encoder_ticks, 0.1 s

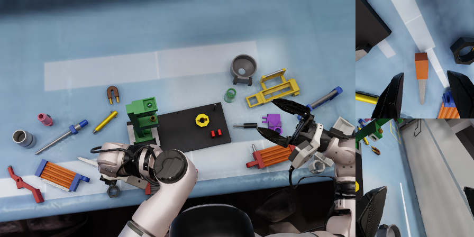R joints -11 -60 -2 19 26 -61 50, 278 -181 227, 52 85 -2, 42 -24 88, 83. L joints -109 -20 128 -21 -87 -61 10, 223 194 41, 7 18 -98, -92 39 1, 49. Camera 86 37 952, 28 -3 -96, -10 -100 0
1928,1368,2026,2264,2339,1348,2622,83,807,1820,3500,1813,1060,1348,2162,49

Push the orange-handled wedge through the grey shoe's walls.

1928,1368,2026,2264,2339,1348,2622,84,839,1833,3507,1841,1033,1366,2167,33
